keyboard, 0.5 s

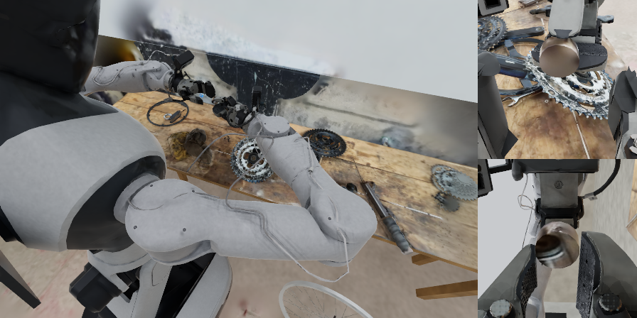R -78 437 589, -73 0 69, 0 100 0, 24. L -117 434 620, 84 0 -55, -55 1 -84, 56. Camera 658, -1 79 61, 100 1 0

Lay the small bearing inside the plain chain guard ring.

R> x24 L> d22 f3 s16 x14
